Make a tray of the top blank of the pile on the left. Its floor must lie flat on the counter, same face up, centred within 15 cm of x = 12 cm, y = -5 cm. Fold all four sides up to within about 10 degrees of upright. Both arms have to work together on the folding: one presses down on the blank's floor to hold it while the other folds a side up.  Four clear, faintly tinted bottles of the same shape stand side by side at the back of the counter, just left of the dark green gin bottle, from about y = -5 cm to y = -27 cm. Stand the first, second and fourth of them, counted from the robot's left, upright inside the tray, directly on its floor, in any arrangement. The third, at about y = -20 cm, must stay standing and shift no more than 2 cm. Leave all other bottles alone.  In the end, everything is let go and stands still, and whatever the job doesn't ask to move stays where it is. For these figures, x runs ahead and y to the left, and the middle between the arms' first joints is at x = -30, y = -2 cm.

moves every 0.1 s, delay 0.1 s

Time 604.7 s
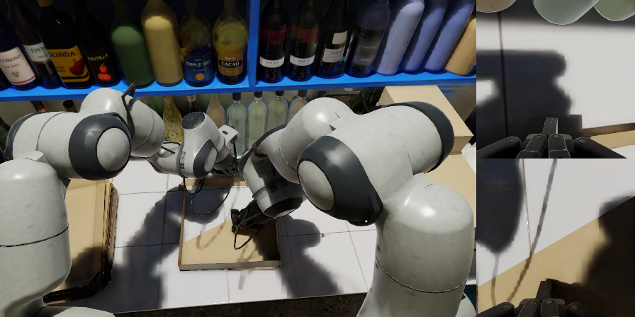C551 R496740369444583500583556501000e546585315 L498738421532593518594467501000e429603337

R500533503499498497500 L486499478499499503500
R500533503499498497500 L486499476498499503500
R500533503499498497500 L486498474497499503500
R500533503499498497500 L486498473497499503500
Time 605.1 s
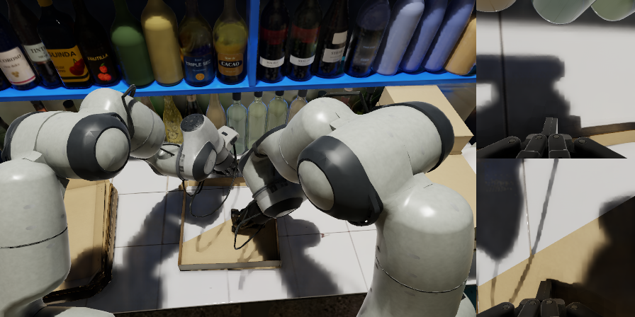C551 R496740369444583500583556501000e546585315 L498737420532593519594467501000e429602336

R500533503499498497500 L486497472497499503500
R500533503499498497500 L486496472497499503500
R500533503499498497500 L486495473497499502500
R500533503499498497500 L486497476497499502500
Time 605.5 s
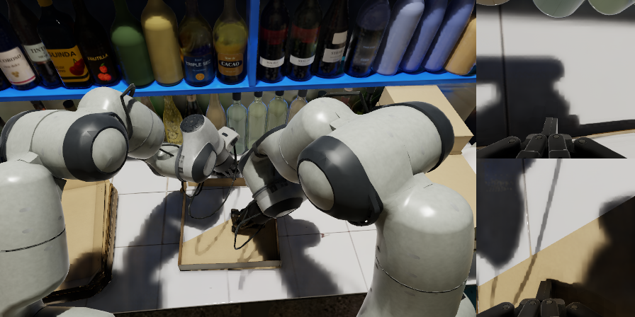C551 R496740369444583500583556501000e546585316 L498736417532593519595468501000e429599334

R500533503499498497500 L486498480497499502500
R500533503499498497500 L486499483497498502500
R500533503499498497500 L486500486498498502500
R500533503499498497500 L486500487498498501500
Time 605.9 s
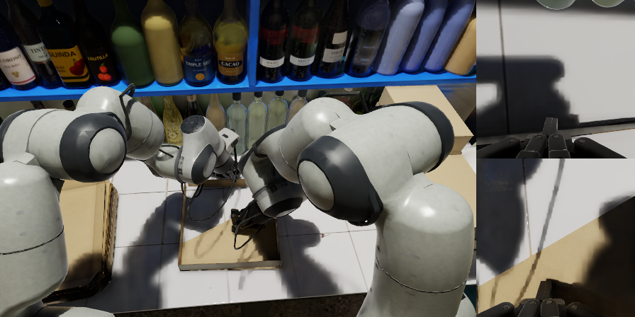C551 R496740369444583500583556501000e546585316 L498735415532593518595468500000e429598333

R500533503499498497500 L486500487498498501500
R500533503499498497500 L486500488498499502500
R501533504499498497500 L488500490
R502533504499498497500 L492501491
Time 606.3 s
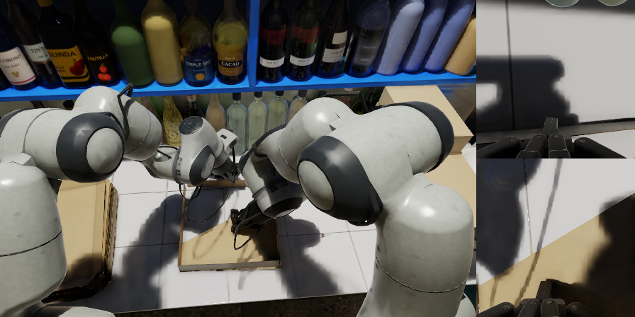C551 R496740369443582500582557501000e546585316 L496735414531593518595468502000e429597332

R502533504500498497500 L495503492
R503533504500498497500 L497504493
R503533505500498497500 L497504494
R503533505500498497500 L497504494
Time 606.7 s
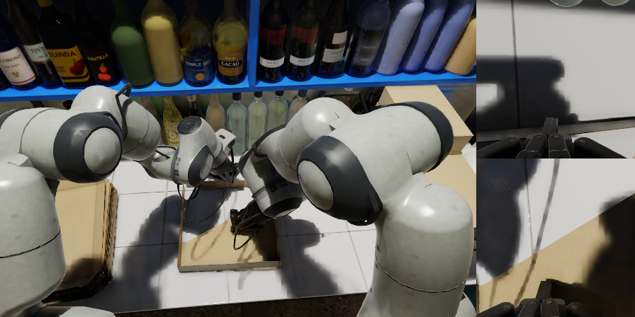C551 R495740369443582499582557501000e546585316 L495734414531593518595469502000e428596331

R503533505500498496500 L497501504
R503533505500498496500 L497499515
R505519504500498496500 L497485517
R506506504500498496500 L498471520
R508483503500498496500 L500449519501500504500
R511461502500499497500 L503432517504500508500
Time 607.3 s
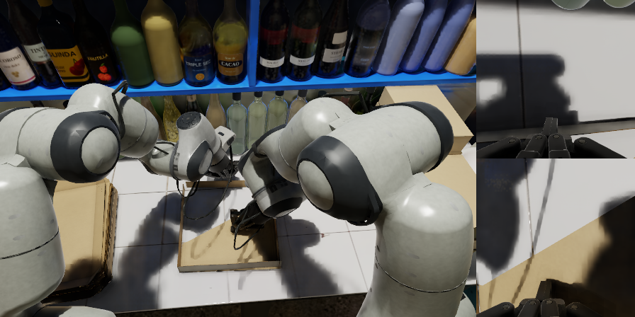C551 R496740369443582499582557501000e546584315 L494732415529594516595470503000e428594330

R517440500501500497500 L504428513507500515540
R523426497502500497500 L504431511509500520540
R536424491503501497500 L505438511511500524540
R546427487504501496500 L506443513511501525540
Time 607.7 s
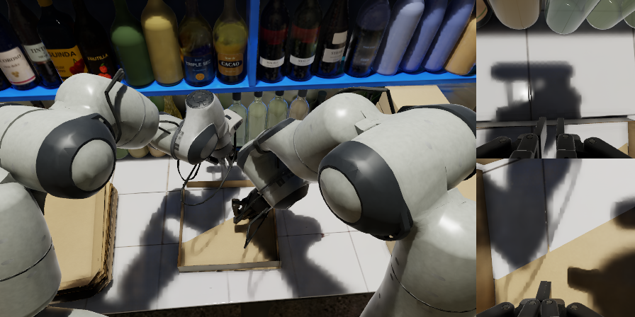C551 R500723371447585499585553502000e554577303 L493711415512597522599487502026e433585318

R555435484504501495500 L506449517513501523530
R560441484504502495500 L506452522516501522518
R562445485504502495500 L507459526520500517506
R562446487505502494500 L509463528523500514500
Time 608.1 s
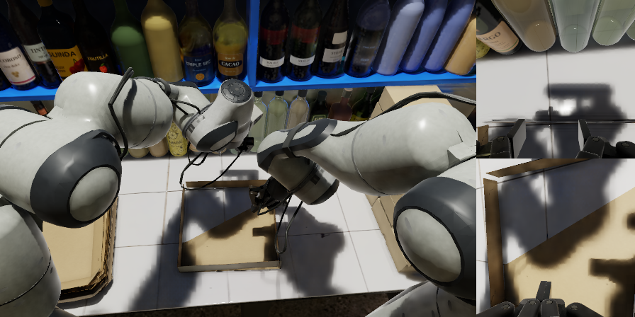C551 R513707369451587502587549502000e567570284 L493699416492594533600508501056e438581309

R562446489505502494500 L511469529525500509500
R561445490506502494500 L511472529527500506500
R560445491506502494500 L512476528527501502500
R561445491506502493500 L513479526527502500500
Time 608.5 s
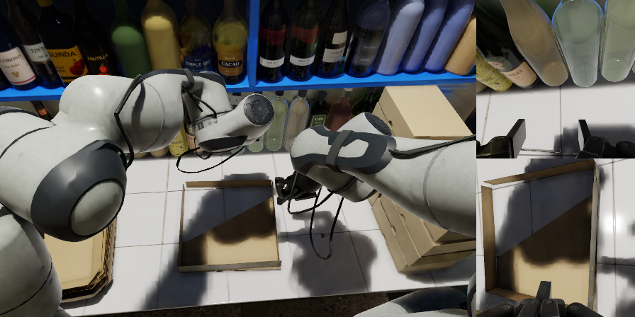C551 R533690366457590507590543503000e576571259 L494690422481580558598518508056e441580306

R561445492506502493500 L514482524527503498500
R561446492506502493500 L515484523527503497500
R561445493506503493500 L516485522527504496500
R561444495506503492500 L517487522526504496500
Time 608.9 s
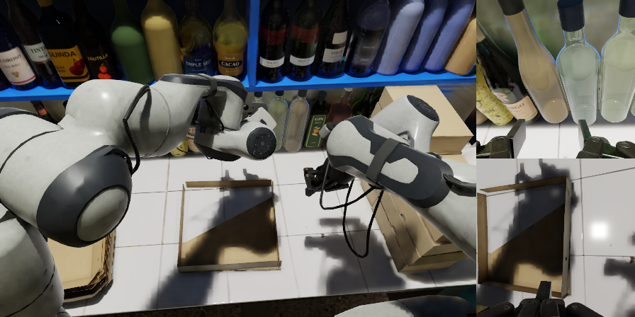C551 R548677364462592512592538504000e576576243 L496686427482563575598514511056e443580305

R562443497506503492500 L517488524526503497500
R563442498506502492500 L517489525527503497500
R563442498505502492500 L519492527527503497500
R564443498505501492500 L520495527526503497500
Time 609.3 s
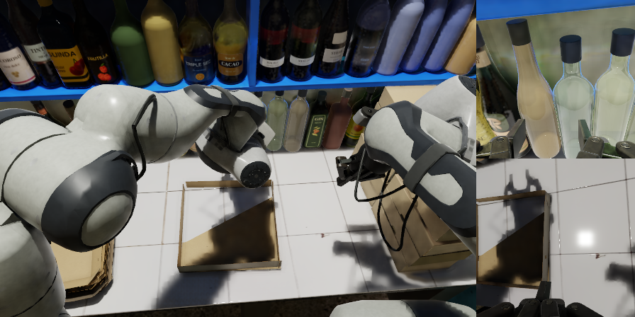C551 R564662362468593518595532503000e572582231 L497681430487542590599506512056e445580304

R564443497505500492500 L520497525522502498500
R565444497505500491500 L519498523519502499500
R566444497505500491500 L518499519513502500500
R566443497505500491500 L517499517508503501500
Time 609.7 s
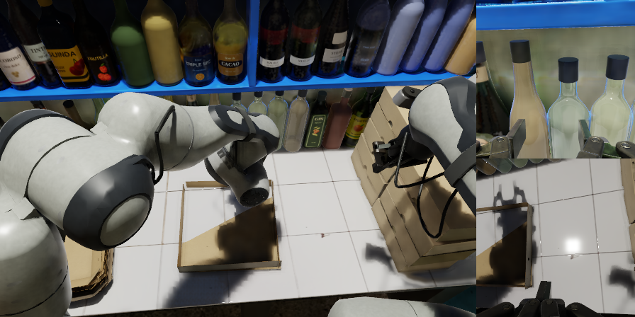C551 R581647360475594524597525501000e569584227 L498680434488523597599500513056e449583306

R565444497505499491500 L516499516505503501500
R564445496504499491500e504493510 L515498516504502502500
R556454497503499492500e506492511 L515498515503502502500
R547462499502499494500 L516498515503502502500
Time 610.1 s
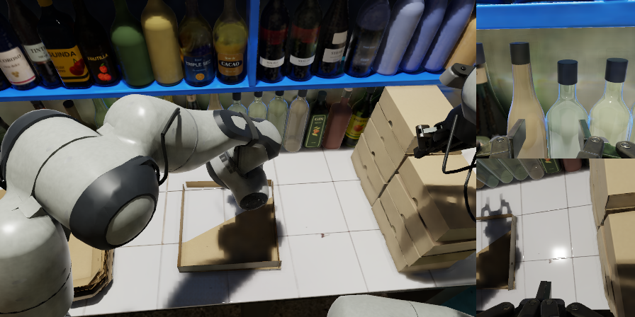C551 R600630358483594530598518500000e568585227 L498680434488520597599499512056e450584307

R533476503501498495500 L516499514503502502500
R522487505499497496500 L513501512
R515495506498497496500 L509501509
R513498507498497496500 L504500505
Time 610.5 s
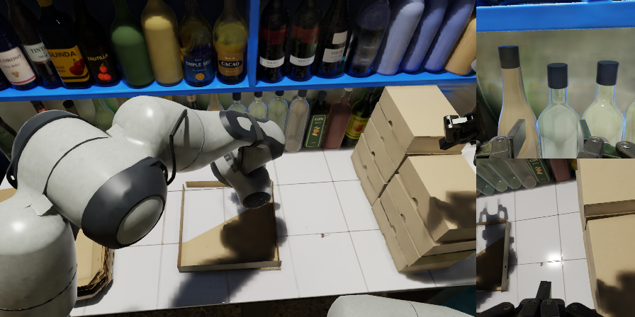C551 R605624357484593533599517500000e569585226 L502680437490518598599500510056e453586308

R513498507498497496500 L500498502
R512498507498497497500 L498496499
R511498508498498497500 L497496498
R508499507 L498496497
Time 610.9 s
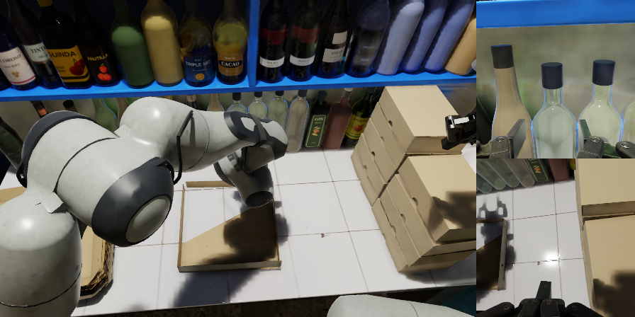C551 R606624357485594532599515501000e569584227 L502680439490517598599500511056e454587310

R505500505 L498497497
R502500502 L498497497
L498497497
R498499497 L498497497
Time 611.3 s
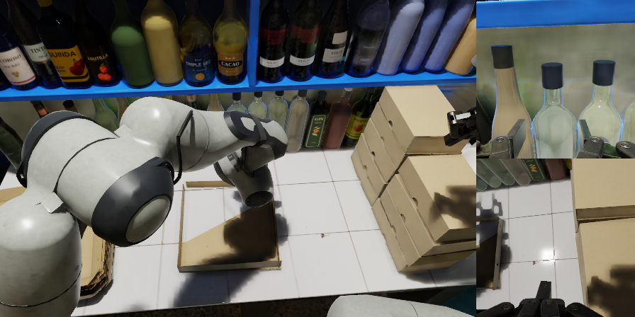C551 R608624359487595530599513502000e570582231 L502680439489517598599500511056e454587309

R498499496 L498497497
R498499497 L498498497
R498499497 L497499497
R498499497 L497501496
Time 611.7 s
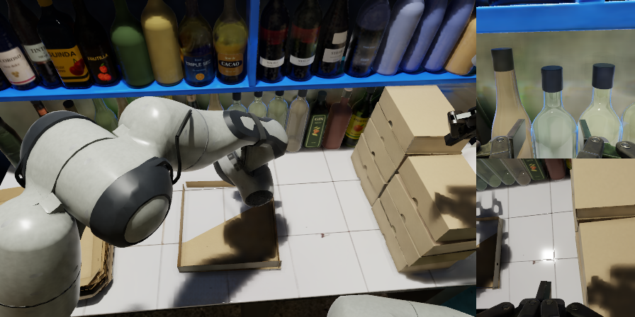C551 R608624359487595530599513502000e570582231 L503679439490517598599500511056e453587309

R498499497 L498502497
R498499497 L498502498
R498500497 L500501499
R498501498
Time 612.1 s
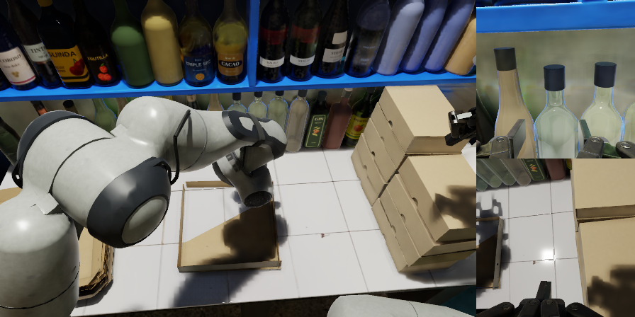C551 R608624359487594530599513502000e570582231 L502680438489517598599501511056e453586309

R498502499
R498503500
R498503500
R499502501
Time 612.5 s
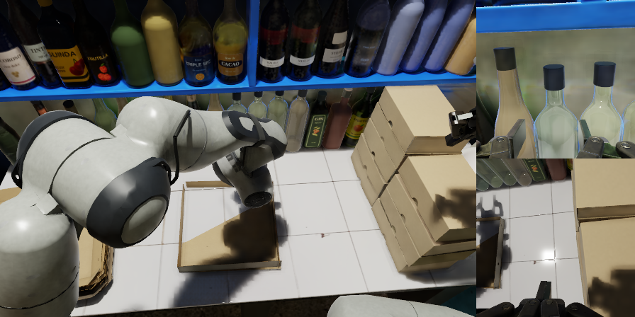C551 R608623358486594530599514502000e570583230 L502680438490517598599501510056e453586309

hold
hold
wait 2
L499500514
L498499527
